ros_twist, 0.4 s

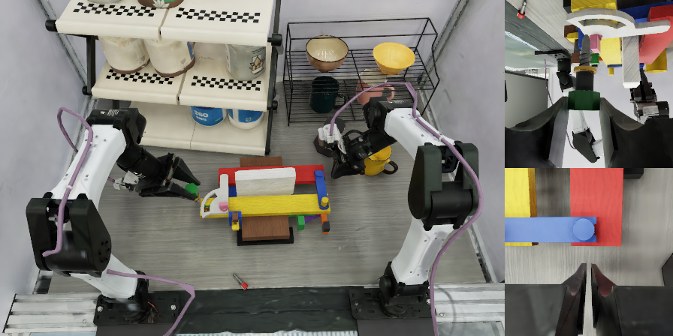R 323 -199 93, -5 69 -72, 100 1 -7, 4. L 226 169 195, -14 -56 -82, 97 -24 0, 32. Camera -193 21 953, 53 0 -85, -2 -100 -1

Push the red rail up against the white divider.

right_twist: {linear: {x: 0.001, y: 0.000, z: 0.000}, angular: {x: -0.01, y: 0.00, z: 0.01}}
right_gripper: {position: 0.005}
left_twist: {linear: {x: 0.000, y: 0.000, z: 0.000}, angular: {x: 0.00, y: 0.00, z: 0.00}}
left_gripper: {position: 0.000}
